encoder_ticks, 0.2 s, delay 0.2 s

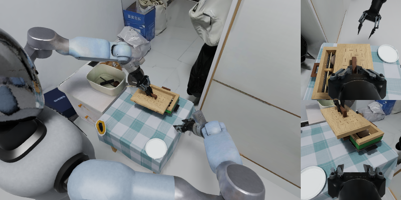R joints 24 27 -86 83 60 -3 -35, 525 -233 97, 30 63 -72, 91 -42 0, 61. L joints -34 -62 81 -72 -61 23 45, 572 -30 178, 3 -57 -82, -100 -6 0, 14. Camera -26 -387 1001, 53 33 -78, 52 -86 0
2323,2353,1067,2995,2735,2016,1647,61,1660,1338,2969,1230,1357,2308,2557,14

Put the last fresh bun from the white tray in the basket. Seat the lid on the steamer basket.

2323,2354,1067,2993,2736,2019,1645,62,1685,1250,2972,1401,1366,2268,2624,0
